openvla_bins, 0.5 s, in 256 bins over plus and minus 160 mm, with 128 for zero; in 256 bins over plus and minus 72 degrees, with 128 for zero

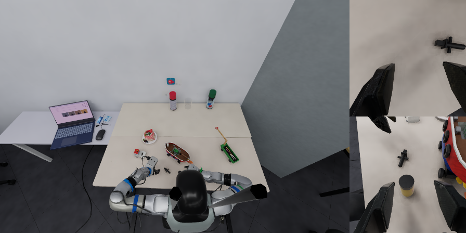R 64 365 899, -81 6 59, 37 -72 59, 51. L -133 356 931, 30 17 94, 87 35 -35, 61. Camera 1008, -3 -62 -78

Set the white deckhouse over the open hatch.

124 132 129 128 128 125 162 41 82 147 162 125 104 179
